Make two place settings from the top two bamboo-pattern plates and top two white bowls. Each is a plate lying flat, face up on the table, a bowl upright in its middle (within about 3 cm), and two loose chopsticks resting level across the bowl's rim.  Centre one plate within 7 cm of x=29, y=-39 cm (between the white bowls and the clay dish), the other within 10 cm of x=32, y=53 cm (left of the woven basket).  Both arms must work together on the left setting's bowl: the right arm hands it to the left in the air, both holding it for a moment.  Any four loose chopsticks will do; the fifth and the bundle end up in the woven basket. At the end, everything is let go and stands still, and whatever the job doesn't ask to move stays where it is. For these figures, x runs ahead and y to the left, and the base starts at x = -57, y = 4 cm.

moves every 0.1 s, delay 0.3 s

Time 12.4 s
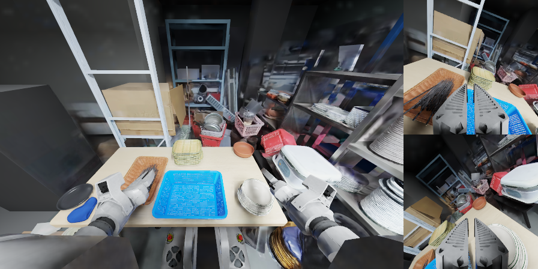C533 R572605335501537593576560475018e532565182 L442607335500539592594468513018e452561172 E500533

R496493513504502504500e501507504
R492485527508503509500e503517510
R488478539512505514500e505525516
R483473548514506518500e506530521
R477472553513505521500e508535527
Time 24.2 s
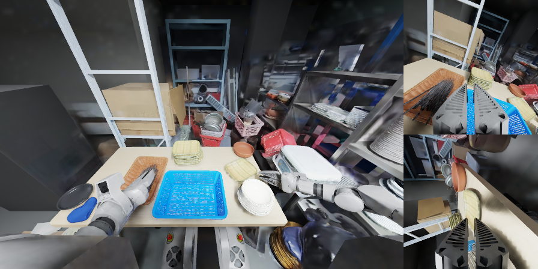C533 R594650366437543564519589459019e619578250 L442607335500539592594468513018e451561172 E500533

R506480447491502492500
R497493440491503493500e490492434
R492503440492504495500e483500434
R489504449494504497500
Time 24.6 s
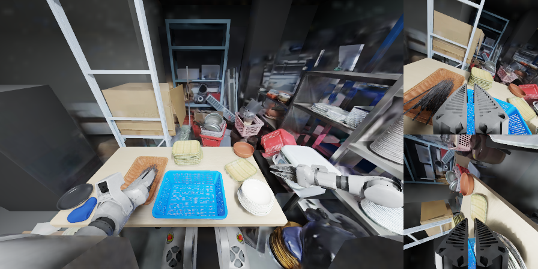C533 R602631360444550566525586457019e628562232 L442607335500539592594468513018e451561172 E500533

R488503458496504497500
R486504461497504497500
R487506461497503496500
R494505475497502497500
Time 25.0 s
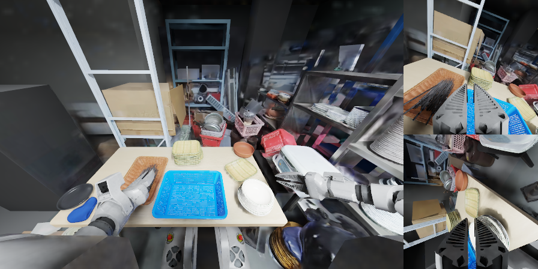C533 R598628341450558564530581450019e623559211 L442607335500539592594468513018e451561172 E500533

R495504475497502497496
R491503469498503496500
R488504463497503496500e470495463
R495504476498502497500
